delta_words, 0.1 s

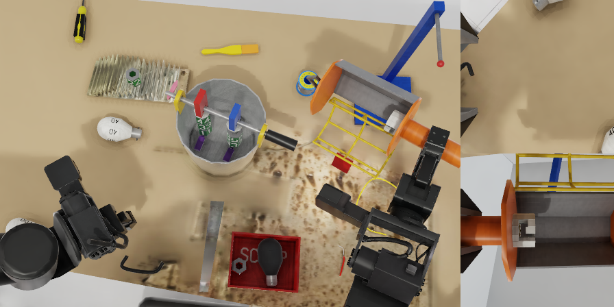R 308 727 223, 44 3 90, -16 -98 11, 30. L -231 972 115, -5 100 5, 85 2 52, 69. Camera 1087, 0 96 27, 100 0 0

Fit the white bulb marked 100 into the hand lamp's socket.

R right 0 tipaway 0 close 30 L left 68 down 3 away 7 tipnear 1 ccw 10 tipright 2 open 1
